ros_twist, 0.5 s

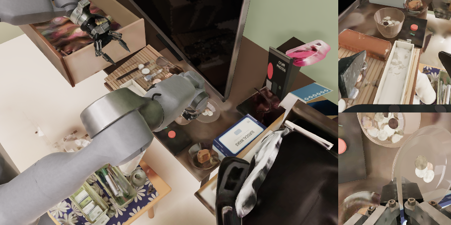R 665 -182 145, 37 14 -92, 93 -6 37, 8. L 608 183 227, 19 -84 -51, -98 -22 0, 88. Camera 142 -593 1037, 41 44 -80, 73 -68 0

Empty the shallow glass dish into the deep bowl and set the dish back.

right_twist: {linear: {x: -0.093, y: 0.255, z: 0.004}, angular: {x: 0.37, y: 0.26, z: -0.10}}
right_gripper: {position: 0.000}
left_twist: {linear: {x: 0.000, y: 0.000, z: 0.000}, angular: {x: 0.00, y: 0.00, z: 0.00}}
left_gripper: {position: 0.088}
